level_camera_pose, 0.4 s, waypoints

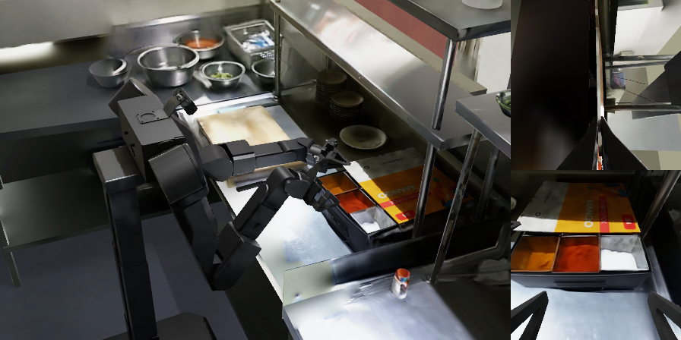R 212 1047 1409, 78 52 35, 40 0 -91, 99. L 315 1132 1690, 89 8 -45, 5 -100 -8, 2. Base. Camera 1248, 0 56 83, 100 0 0
R553762602578552535540500409099 L579783673589508455505400492002 B500500500

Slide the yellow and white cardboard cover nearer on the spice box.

L578784672589508455505400492000
